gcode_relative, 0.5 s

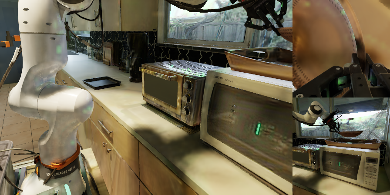R 665 -225 685, 40 -53 -75, -45 59 -67, 13. Camera 20 -596 685, 42 84 -34, 90 -44 0

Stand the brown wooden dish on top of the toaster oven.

G91 G1 X0.3 Y0.2 Z0.7 A0.0 B0.0 C0.0 S0.0
